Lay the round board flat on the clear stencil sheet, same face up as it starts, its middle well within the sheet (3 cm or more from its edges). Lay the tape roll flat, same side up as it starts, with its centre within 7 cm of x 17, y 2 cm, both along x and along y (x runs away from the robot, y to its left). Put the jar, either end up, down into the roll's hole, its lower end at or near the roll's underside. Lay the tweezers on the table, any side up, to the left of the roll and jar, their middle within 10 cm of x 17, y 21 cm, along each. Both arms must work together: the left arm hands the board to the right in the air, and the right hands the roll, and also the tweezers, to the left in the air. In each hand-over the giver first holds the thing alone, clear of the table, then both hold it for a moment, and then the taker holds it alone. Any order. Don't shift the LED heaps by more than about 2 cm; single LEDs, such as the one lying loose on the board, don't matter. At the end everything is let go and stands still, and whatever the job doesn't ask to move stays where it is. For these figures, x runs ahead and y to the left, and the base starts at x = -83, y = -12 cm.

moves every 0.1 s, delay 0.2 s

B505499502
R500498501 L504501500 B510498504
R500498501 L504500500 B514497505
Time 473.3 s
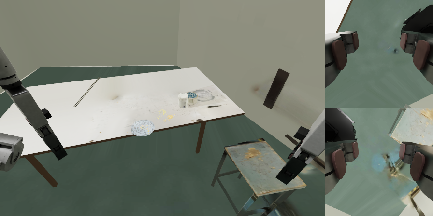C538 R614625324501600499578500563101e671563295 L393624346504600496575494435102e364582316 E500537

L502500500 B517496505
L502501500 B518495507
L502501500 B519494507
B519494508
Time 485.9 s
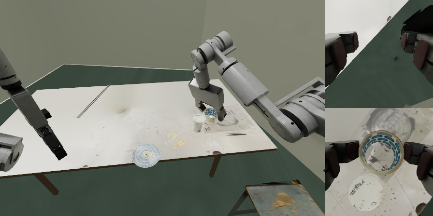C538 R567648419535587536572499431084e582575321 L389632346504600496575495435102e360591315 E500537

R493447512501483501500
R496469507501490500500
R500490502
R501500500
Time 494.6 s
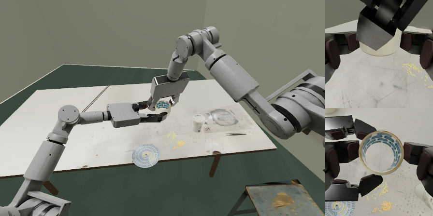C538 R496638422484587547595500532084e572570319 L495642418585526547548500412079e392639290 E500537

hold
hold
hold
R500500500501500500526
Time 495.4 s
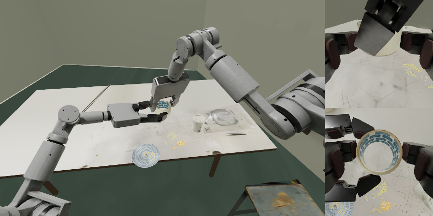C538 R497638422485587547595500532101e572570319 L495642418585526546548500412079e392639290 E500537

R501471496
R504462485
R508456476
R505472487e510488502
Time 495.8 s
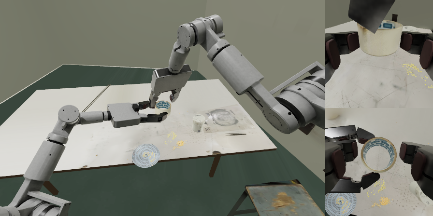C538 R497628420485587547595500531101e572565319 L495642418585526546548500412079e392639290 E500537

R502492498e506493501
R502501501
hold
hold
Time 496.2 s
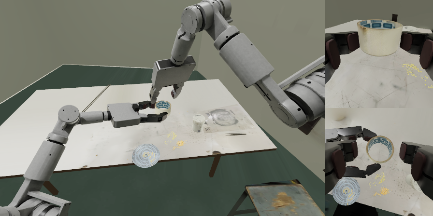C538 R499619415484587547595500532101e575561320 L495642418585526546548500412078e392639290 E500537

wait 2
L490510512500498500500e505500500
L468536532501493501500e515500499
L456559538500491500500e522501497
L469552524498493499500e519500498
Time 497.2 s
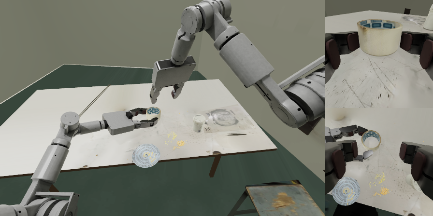C538 R499619415484587547595500532101e575561320 L480663431579527555557500418078e399639289 E500537

hold
L500501500
L500502500
L500502500
L500502500e491501499
L500502500e488502499
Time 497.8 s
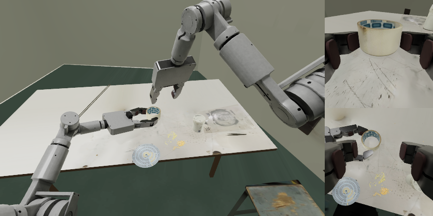C538 R499619415484587547595500532101e575561320 L480663430579527555557501418078e399639289 E500537

L499504500
L499503500
L500503500
L500502500
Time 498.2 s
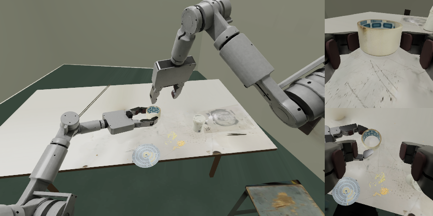C538 R499619415484587547595500532101e575561320 L480662431579526555557501418078e396639289 E500537

L500502500
L500503500e491501499
L500503500e490501499
L499504499
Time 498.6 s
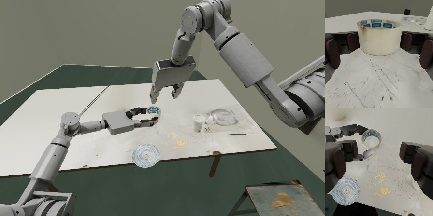C538 R499619415484587547595500532101e575561320 L481662431579526555557501418078e396639289 E500537

L500503500
L500502500
L500502500
L500503500
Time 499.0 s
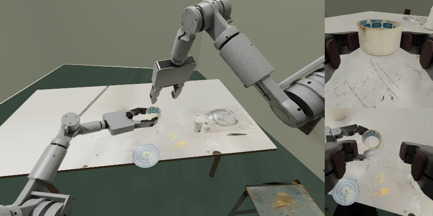C538 R499619415484587547595500532101e575561320 L481664431579526555557501418078e394639289 E500537

L500503500
L500503500e493501499
L500500500
L500500500
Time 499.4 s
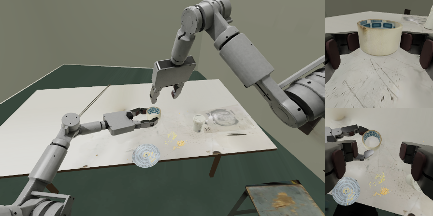C538 R499619415484587547595500532101e575561320 L481664432579526555557501418078e394639289 E500537

hold
hold
R499501498499499501500e502503501
R495505493497495504500e508512503
R491509488496491508500e517526505
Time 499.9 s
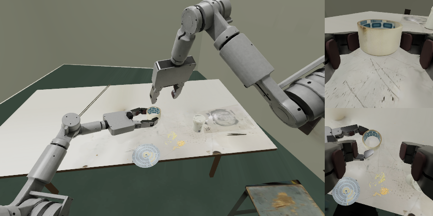C538 R499619415484587547595500532101e577564320 L481664432579526555557501418078e392639289 E500537

R494511486495489511500e525539506
R501509486496487514500e531550504
R514505489499487516500e538559500
R532504494503488516500e542565493
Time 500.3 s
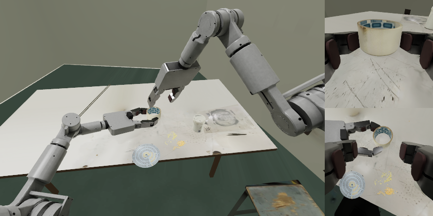C538 R495622409463585537586517548101e585577321 L481664432579526555557501418078e392639289 E500537

R550505498506490514500e545567486
R566508498509493510500e546565478
R577512496512495506500e546561471
R582516492514497501500e546556466
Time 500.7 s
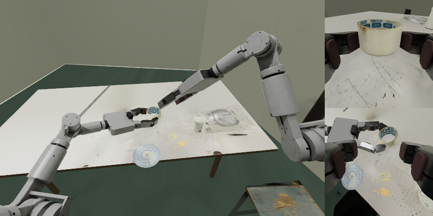C538 R513622406441572536572527564101e603603316 L481664432579526555557501418078e392639289 E500537

R580519487514498497500e543548463
R573520483514498494500e537539464
R560519482511498493500e531530468
R544515484508498493500e523519476
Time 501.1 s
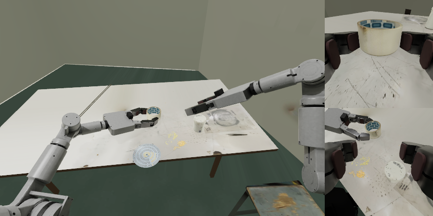C538 R542627402439565546569513571101e618621304 L481664432579526555557501418078e392639290 E500537

R526509490505499495500e513510486
R510504496e505504494
R502501499
hold
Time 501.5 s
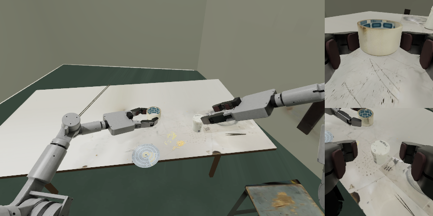C538 R557632397443564552568500574101e626629295 L481664432579526555557501418078e392639289 E500537

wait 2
R490516512e492506497
R472550532e476518489
R466561530e472520487
R480534510e485511492
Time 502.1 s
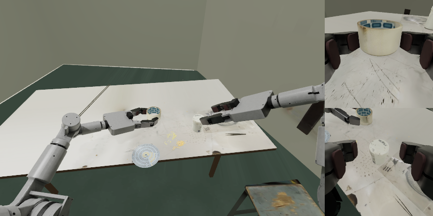C538 R555638401444564552568499574101e625631294 L481664432579526555557501418078e392639289 E500537

R494507500
hold
hold
hold
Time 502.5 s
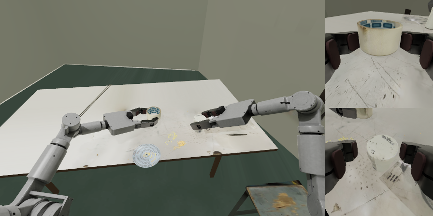C538 R548651405443565551567500574101e619635291 L481664432579526555557501418078e392639289 E500537

hold
R504500501
R507500502
R506500502500500500480
R504500501500500500480
R502500501500500500460
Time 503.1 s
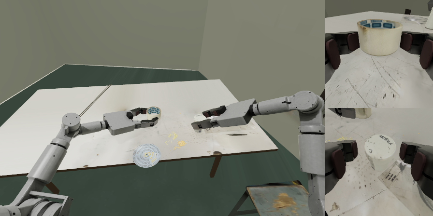C538 R549650406443565551567500574090e619635291 L481664432579526555557501418078e392639289 E500537

R501500501500500500460
R501500500500500500463
R500500500500500500484
R500479500500500500483
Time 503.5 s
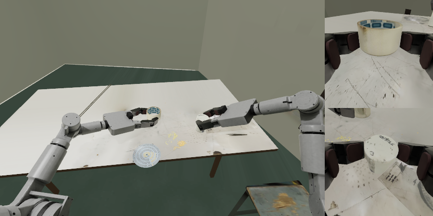C538 R550651406443565551567500574045e620634292 L481664432579526555557501418078e392639289 E500537

R500457500500500500483
R500446502501500500483
R500447502e507468526
R500469502e506480515
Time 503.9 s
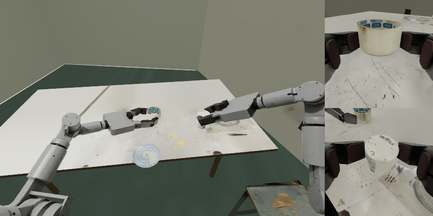C538 R550637406443565550567501574046e620629297 L481664432579526555557501418078e392639289 E500537

R502490501
R501500500
hold
hold
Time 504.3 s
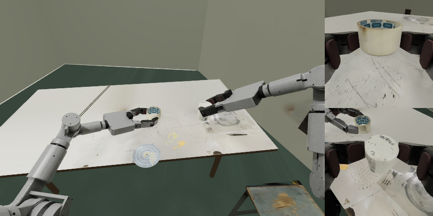C538 R550629406444565551567500574046e622623302 L481664432579526555557501418078e392639289 E500537

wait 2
R494498507e495498503
R479494523500501503490e480494510
R457490540500501505490e461488517
R434491548500500505490e445481521
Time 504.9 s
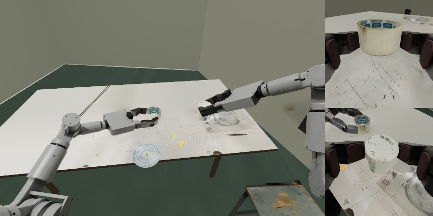C538 R549629409444564552568501573046e619622303 L481664432579526555557501418078e392639290 E500537

R415493547500499504490e435474521
R400497535500497501490e430468517
R395500521501494496490e432463512
R401501507502492494490e440463506
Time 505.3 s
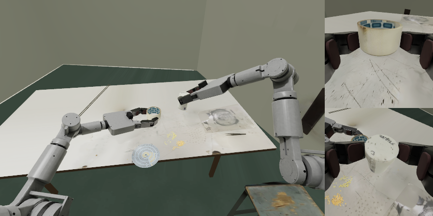C538 R521627429441561552568504573046e597613311 L481664432579526555557501418078e392639289 E500537

R420501497503493494490e453471501
R449499495502495496490e471482499
R479498497e489492500
R496498499
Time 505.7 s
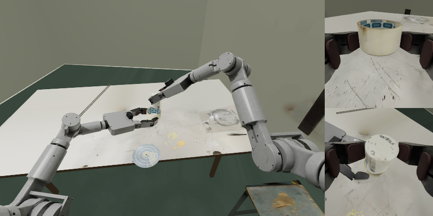C538 R484629432441565548561497579046e575601314 L480664432579526555557501418078e392639289 E500537

hold
hold
hold
hold
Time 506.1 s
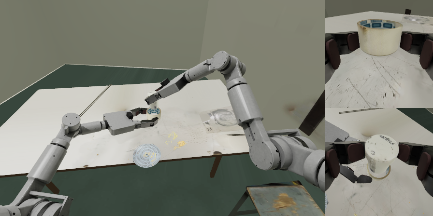C538 R482629432441565548560496580046e573599314 L481664432579526555557501418078e392639289 E500537

R499507502e500503498
R498519504e500507497
R497521503e500507497
R499512501e500504498
R500504500
hold
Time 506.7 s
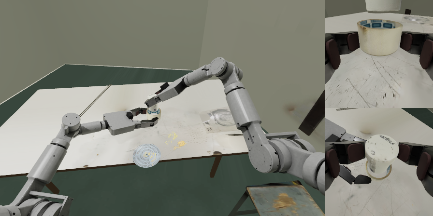C538 R481635433441565548560496580046e573601313 L481664432579526555557501418078e392639289 E500537

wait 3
R499502501
R499504502
R499505503
R499505503e509498503
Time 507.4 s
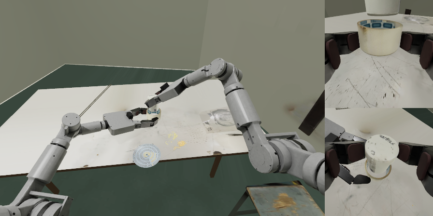C538 R482635434441565548560496580046e573601313 L481664432579526555557501418078e392639289 E500537

R500505501e511499503
R502507501
R501507500
R500506500
